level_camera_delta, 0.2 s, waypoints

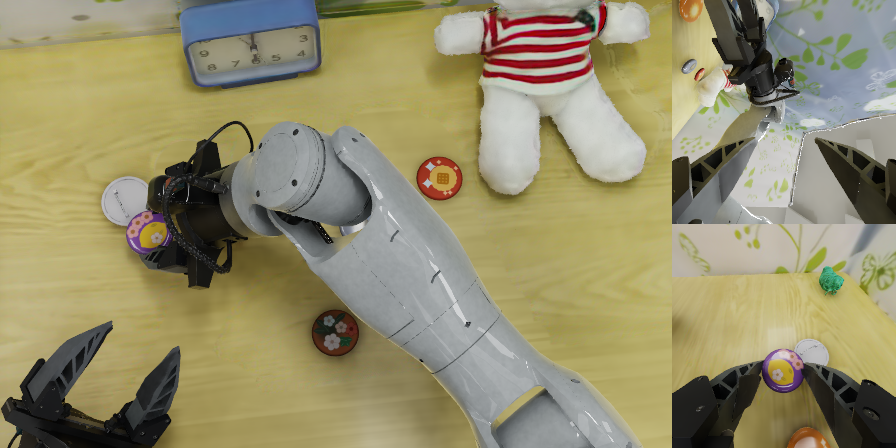R -189 1000 292, -71 70 2, 3 1 100, 50. L -172 857 145, 58 -37 73, -65 -75 14, 69. Camera 1047, 0 96 29, 100 0 0

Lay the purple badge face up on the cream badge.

R471493540501500500492 L500500500500500500499
